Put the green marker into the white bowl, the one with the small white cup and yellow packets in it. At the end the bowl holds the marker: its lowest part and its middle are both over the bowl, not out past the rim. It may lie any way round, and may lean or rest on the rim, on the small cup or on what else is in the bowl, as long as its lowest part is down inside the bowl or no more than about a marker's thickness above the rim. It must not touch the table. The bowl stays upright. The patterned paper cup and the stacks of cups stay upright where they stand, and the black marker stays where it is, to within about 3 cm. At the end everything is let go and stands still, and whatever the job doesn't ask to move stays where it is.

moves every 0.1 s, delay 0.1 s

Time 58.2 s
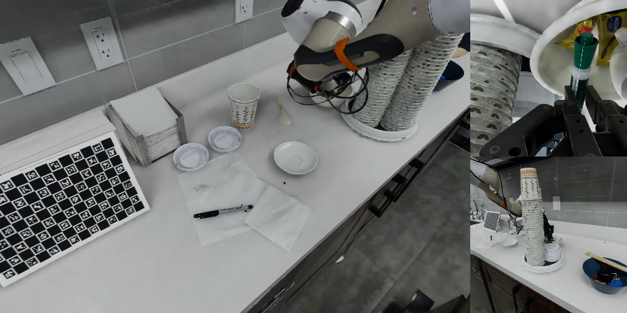C548 R587630440561577519461508592016e603536330

R499509499
R499505499501498502514
R498503499501498502509
R498503499501498502509
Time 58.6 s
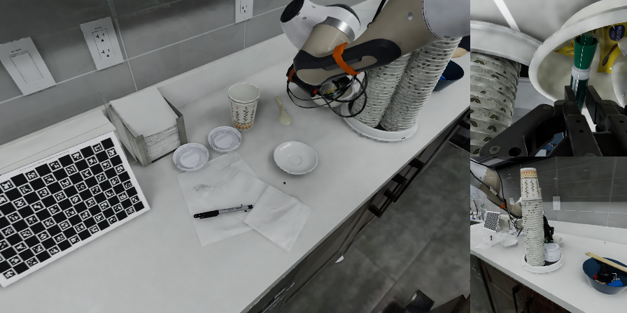C548 R587632440561577519461508592020e603537331

R500502498
R501501497
R501499496
R501497497
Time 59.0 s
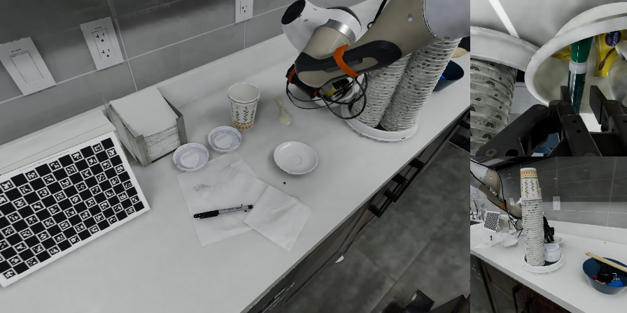C548 R586634441560578521459507591025e603537330

R500496497
R500497499
hold
hold
